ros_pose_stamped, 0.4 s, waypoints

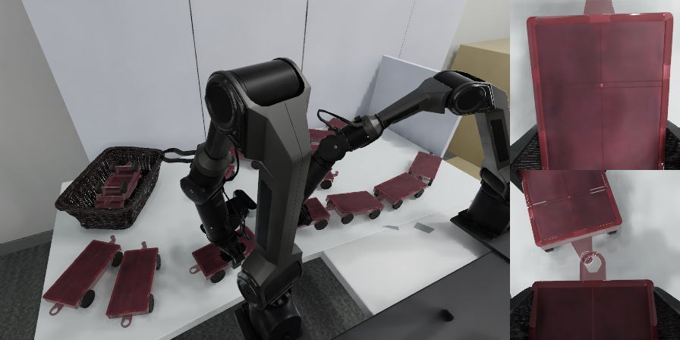R 196 192 67, 5 57 -82, 99 -12 -3, 75. L 179 324 36, 2 -16 -99, -99 -17 1, 75. Camera -229 435 569, 74 -33 -58, -41 -91 0
right_pose: {position: {x: 0.1965, y: 0.1917, z: 0.0671}, orientation: {x: -0.716, y: -0.629, z: -0.218, w: 0.210}}
right_gripper: {position: 0.0747}
left_pose: {position: {x: 0.1790, y: 0.3242, z: 0.0364}, orientation: {x: 0.762, y: -0.643, z: 0.057, w: 0.055}}
left_gripper: {position: 0.0745}

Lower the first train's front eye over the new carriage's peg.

right_pose: {position: {x: 0.1965, y: 0.1916, z: 0.0613}, orientation: {x: -0.716, y: -0.629, z: -0.219, w: 0.211}}
right_gripper: {position: 0.0615}
left_pose: {position: {x: 0.1801, y: 0.3197, z: 0.0363}, orientation: {x: 0.762, y: -0.643, z: 0.057, w: 0.055}}
left_gripper: {position: 0.0619}
